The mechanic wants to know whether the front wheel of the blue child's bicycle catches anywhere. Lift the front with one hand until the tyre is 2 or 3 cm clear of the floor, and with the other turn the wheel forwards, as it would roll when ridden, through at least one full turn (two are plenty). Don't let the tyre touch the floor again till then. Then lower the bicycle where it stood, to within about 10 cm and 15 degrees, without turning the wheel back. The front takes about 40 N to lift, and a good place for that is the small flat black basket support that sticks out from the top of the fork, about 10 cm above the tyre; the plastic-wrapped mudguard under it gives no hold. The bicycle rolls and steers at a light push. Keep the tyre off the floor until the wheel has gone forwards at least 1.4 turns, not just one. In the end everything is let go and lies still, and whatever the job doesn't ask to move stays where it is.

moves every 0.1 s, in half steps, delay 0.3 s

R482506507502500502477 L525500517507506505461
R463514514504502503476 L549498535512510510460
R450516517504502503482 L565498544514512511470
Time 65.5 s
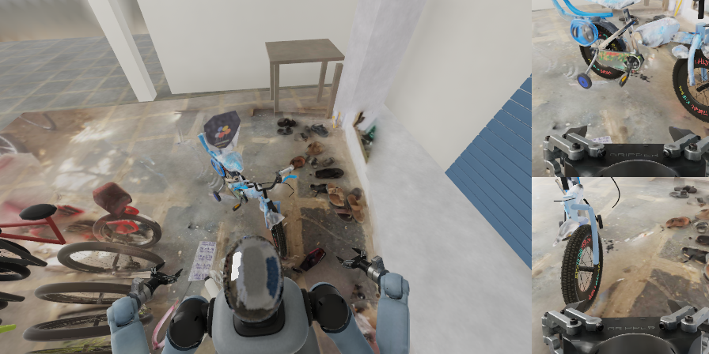C548 R600782369462559571589504545104e592739231 L378779351525556579595500469104e409742216

R465508512502500502495 L543496530509508508489
R467508512504500503500 L544496528509508508500
R463514516504502503500e490504498 L550496537514510513500
R450516517503502505500e490506498 L566496542516514511500
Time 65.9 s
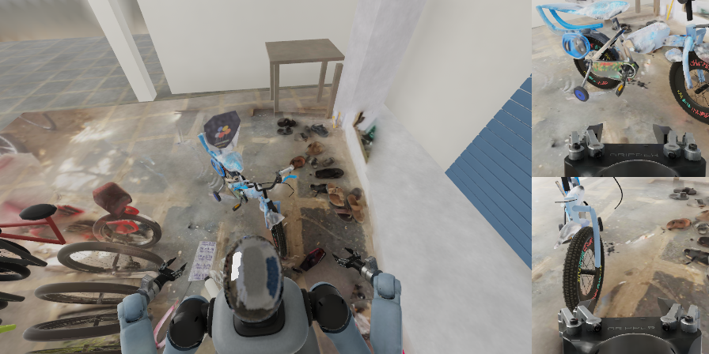C548 R593785371462558572590505544081e589741231 L386779357527552581593509464066e411745217

R468508510 L544498528509508506500
R468508510504500503500 L542498528509508506500
R462512518504502503500 L552498538514510511500
R450516519503502505500 L565496544516512511500
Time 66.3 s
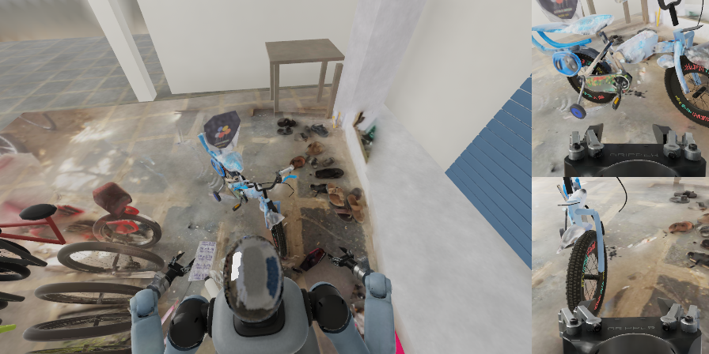C548 R586787374462556574590506542081e587742231 L396779364529547583589519458065e413747219

R467508512 L544496528509508506500
R467508512504500503500e496504501 L542496528509508508500
R462512518504502503500e495506503 L550498537514510513500
R450516517503502505500 L567496545516514511500
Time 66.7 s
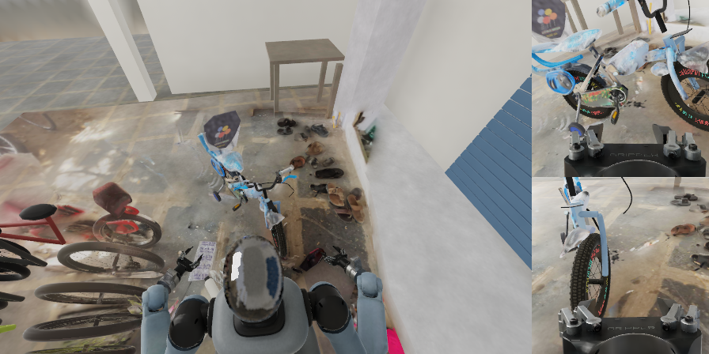C548 R579790376462554575591506541081e584745231 L405779371531542585584529455065e413750221

R467508512 L544498528509508506500
R469508515504500503500 L540498527509508506500
R464512520504502503500 L550498537512510510500
R454516520503502505500 L561500543514512513500
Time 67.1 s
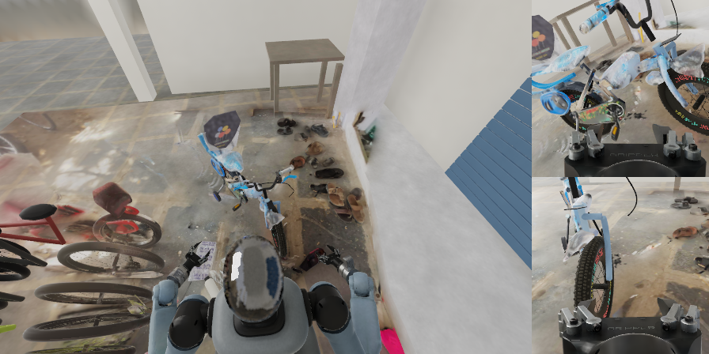C548 R572793379462552577591507540081e582747232 L415778378534538586579539452065e413753225

R469510513e505502505 L541498530511508508500
R469508515504500503500e509500506 L539498529509510506500
R463516516504500503500 L548500537512510510500
R454518520 L559500543514512513500
